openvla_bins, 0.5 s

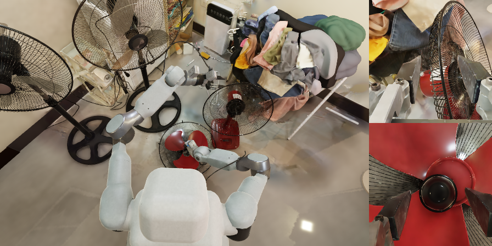R 17 201 1479, -31 4 95, 79 -55 28, 63. L 216 -221 1070, 89 1 45, 11 97 -23, 41. Camera 1505, 1 -44 -90

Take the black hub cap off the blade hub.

128 131 134 127 128 128 89 128 128 128 128 128 128 103
